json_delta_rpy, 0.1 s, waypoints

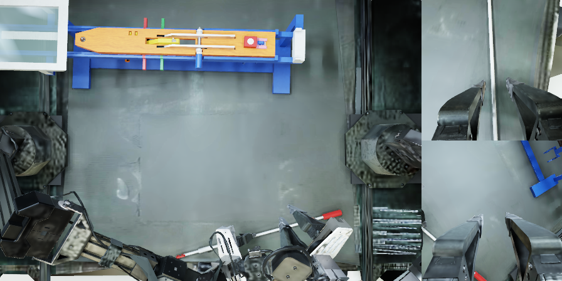R -128 -164 228, 56 37 -74, 80 -46 38, 26. L -235 -124 50, 17 -68 -71, -96 -27 2, 26. Camera 10 -13 839, 2 0 -100, 0 -100 0

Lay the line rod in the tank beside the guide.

{"right": {"position": {"x": -0.1, "y": 0.1, "z": -0.2}, "rotation": {"roll": 0.3, "pitch": -0.1, "yaw": -0.3}}, "left": {"position": {"x": 2.4, "y": -6.8, "z": -9.2}, "rotation": {"roll": 0.4, "pitch": -1.4, "yaw": -0.1}, "grip": 0.42}}
